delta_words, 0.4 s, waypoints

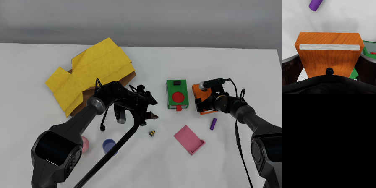R 284 996 416, -10 89 44, -97 0 -22, 85. L 55 898 340, 63 77 2, 4 0 -100, 48. Camera 1065, 1 91 41, 100 -1 0

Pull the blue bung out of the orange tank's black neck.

R left 64 up 32 near 39 tipaway 1 ccw 29 tipleft 1 close 41 L close 1
